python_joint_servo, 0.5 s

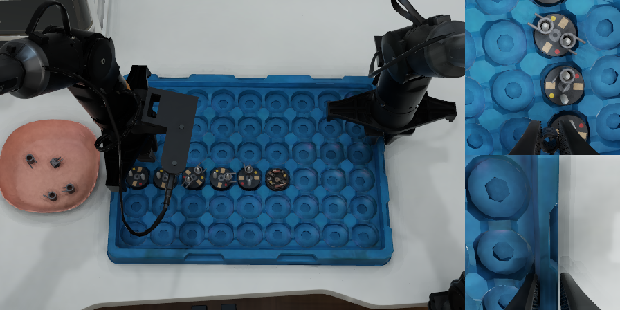R joints 10 106 -45 -3 31 20, 271 -249 30, 1 0 -100, -9 -100 0, 12. L joints -35 111 -60 -15 41 78, 252 67 68, -4 -20 -98, -97 22 -1, 10. Camera -160 -11 970, 40 -3 -91, -8 -100 0
right.servo_j([0.166, 1.855, -0.777, -0.057, 0.547, 0.349])
right.gripper.move(0.012)
left.servo_j([-0.602, 1.939, -1.050, -0.263, 0.718, 1.359])
left.gripper.move(0.010)

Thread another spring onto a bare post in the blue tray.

right.gripper.move(0.000)
left.servo_j([-0.639, 1.953, -1.039, -0.275, 0.700, 1.353])
left.gripper.move(0.005)
